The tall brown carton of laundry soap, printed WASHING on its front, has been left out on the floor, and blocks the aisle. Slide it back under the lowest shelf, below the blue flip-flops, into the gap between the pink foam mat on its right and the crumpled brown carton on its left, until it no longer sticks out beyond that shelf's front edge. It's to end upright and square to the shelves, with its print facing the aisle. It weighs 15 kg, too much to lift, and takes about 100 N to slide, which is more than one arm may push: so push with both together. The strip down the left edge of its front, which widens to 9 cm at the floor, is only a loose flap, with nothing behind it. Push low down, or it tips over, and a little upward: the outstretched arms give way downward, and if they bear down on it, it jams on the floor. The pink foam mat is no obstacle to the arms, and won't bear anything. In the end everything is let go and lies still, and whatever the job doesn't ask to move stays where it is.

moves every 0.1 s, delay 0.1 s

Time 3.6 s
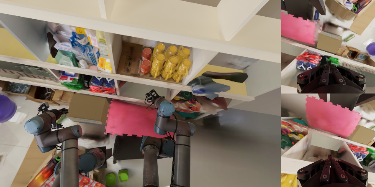C570 R538738326491586551401499485000 L376748302498588548401506484000

R484519496 L489522498
R484520496 L490523498501500498500
R485519496 L490522499
R485519496 L490522499
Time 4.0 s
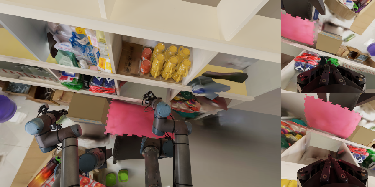C570 R534742325492586551401500484000 L373753302499588548402507484000

R485519496501500500500 L490522499
R485520496 L490522499501499499500
R485520496 L490523498
R485520496 L490523498
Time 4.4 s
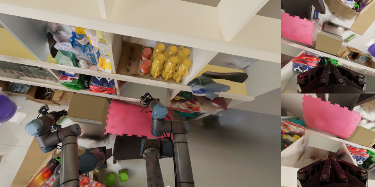C570 R531746324492586551401500484000 L371758301499587549402508484000

R485520496501499500500 L490523498501500499500
R485520496 L490523498
R485519496 L490522499
R485519496 L490522499501500499500
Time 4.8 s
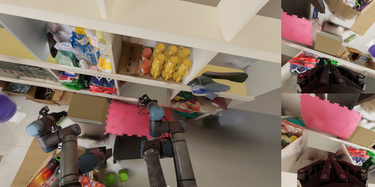C570 R527751323492585552401500484000 L368764301500587549402509484000

R486520496 L490522499
R486520496 L490522499501500498500
R486520495 L491523499
R485520495 L491523498
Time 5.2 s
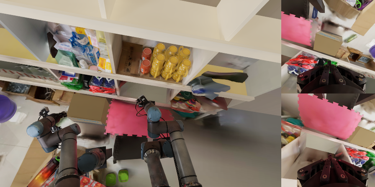C570 R524756322491585552401500483000 L366769301500587550402510484000

R485520495501499499500 L491523498501500499500
R485520495 L491523498
R486520496 L491522499501500499500
R486520496 L491522499
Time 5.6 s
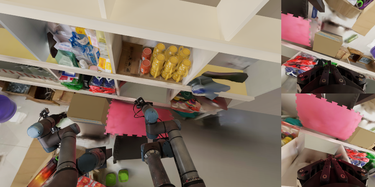C570 R520761321492585552402501483000 L363775300501586550402511484000

R486520496 L491523499501500499500
R486520495 L491523499
R486520495 L491523499501499499500
R486520495 L491523499
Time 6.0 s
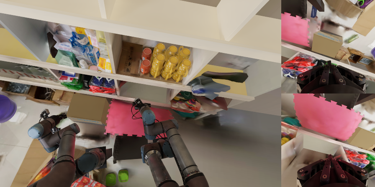C570 R517765320492585552402501482000 L361780300502586551402512484000

R485520495 L491523499501499499500
R485520495501499500500 L491523499
R486520496 L491523499501500499500
R486520496 L492523499
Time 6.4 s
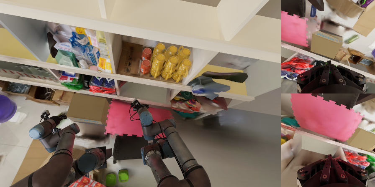C570 R514770320492585553402501482000 L359785300502586551402513483000

R486520495 L492523499501500498500
R486520495 L492523499
R486520495 L492523499
R486520495 L492523499
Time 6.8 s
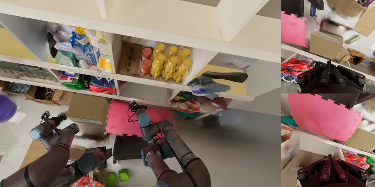C570 R510775318491584553402501482000 L357791299503585552402514483000

R486520495 L492523500501500499500
R486521495500499500500 L491523500
R487520495 L491523500
R487520495 L492523500502500499500
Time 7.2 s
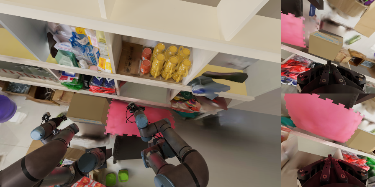C570 R507780317491584553402501481000 L355797299504585552403515483000

R487520495 L492523500
R487520495501499499500 L492523500
R487521495 L492523500
R487521495 L492523500501500499500
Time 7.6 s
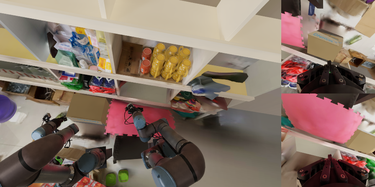C570 R504784316491584553402502481000 L353802299504585553403516483000

R487521495 L492523500
R486521495 L492523500
R487520495 L492523500501500499500
R487520495 L493523500
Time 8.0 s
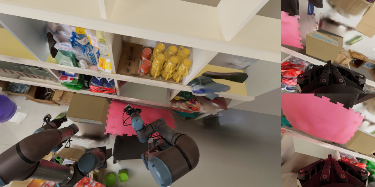C570 R501789315491584554402503480000 L351808299505584554403517483000

R487520496 L493523501501500499500
R486520496501499500500 L493523501
R486520496 L493524501501500499500
R486520496 L493524500
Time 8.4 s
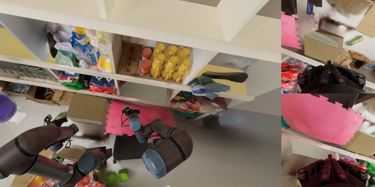C570 R498794314491584554402503480000 L350814299505584554403517483000

R486520496 L493524500501499499500
R486520496 L493524500
R487520496 L493523500501499499500
R487520496 L493523501501500499500
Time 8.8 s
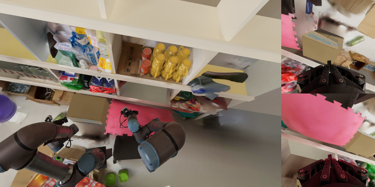C570 R495799313491584554402503479000 L348819298506584555403518483000

R487520496 L493523501
R487520495501499500500 L493524501502500499500
R487520495 L493524501
R487521495 L494524500
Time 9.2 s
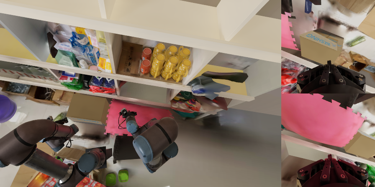C570 R492804312491583554402503479000 L347825298506583555403519482000

R487521496 L494524500501500499500
R486521496 L494524500
R487520496 L494524500501500498500
R487520496 L494524501
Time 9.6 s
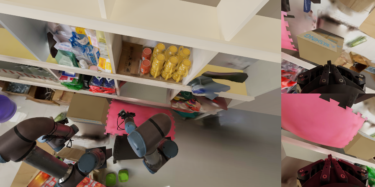C570 R489809311491583555402503479000 L345831298507583556404520482000

R487520495501499500500 L494524501
R487521495 L494524501
R487521495 L495524501
R487521495 L495524501501500499500
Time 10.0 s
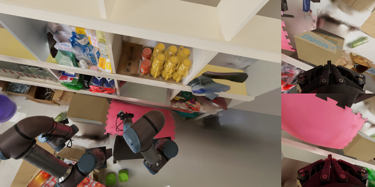C570 R486814310491583555402503478000 L344836298508582556404521482000

R487521496 L495524501
R487521496 L495525501
R487520496 L495524500501500499500
R487521496501500499500 L495524500
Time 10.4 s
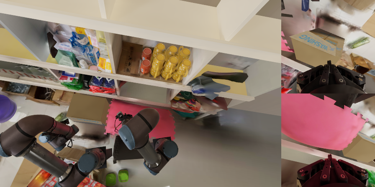C570 R483819309490583555403503478000 L343842299509582557404522483000

R487521495 L495524500501500499500
R487521495 L495524501
R487521495 L495525501501499499500
R487521495 L495525501
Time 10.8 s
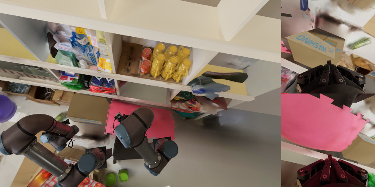C570 R480824308491582556403504478000 L341848299509581557404523483000

R487521495501499500500 L495525501502499499500
R488521495 L495525501
R488521495 L496524501
R488521496 L496524501501500499500
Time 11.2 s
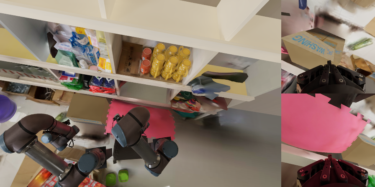C570 R477828307491582556403505478000 L340853299509581558405524482000

R488521496 L496524501
R488521496 L496524501
R487521495 L496525501501500499500
R487521495 L496525501
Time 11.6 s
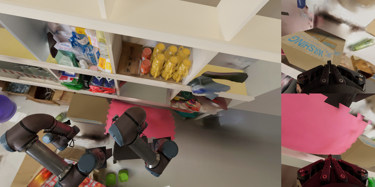C570 R474834306491582556403505477000 L339860299510580559405525482000

R487522495501499500500 L497525501
R487522495 L497525501501500498500
R488521495 L497524501
R488521495 L497524501
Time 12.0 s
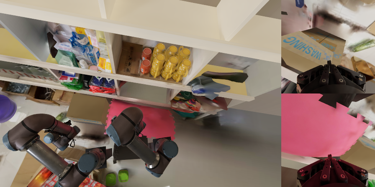C570 R472838305491582557403505477000 L339865299510580559405525482000

R488521495 L497525501
R488521496 L497525501501500499500
R488521496 L497525501
R488522496500499500500 L497525502
